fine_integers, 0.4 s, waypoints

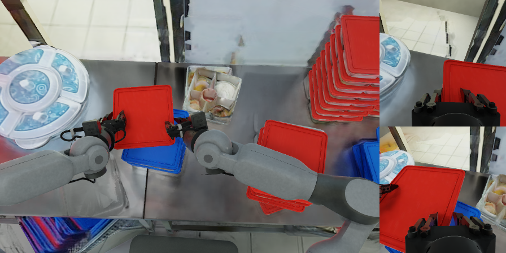R 571 61 273, 55 46 -70, 49 -86 -18, 33. L 589 242 271, 77 3 -64, 17 -97 16, 38. Camera 117 -35 1261, 41 3 -91, 7 -100 0
57098,6129,27318,-25491,-5779,-9727,3272,58902,24225,27074,27544,3444,13035,3766

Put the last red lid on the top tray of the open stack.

58016,5021,27061,-25800,-5421,-9386,3087,60650,21433,26810,27330,2746,12911,3538
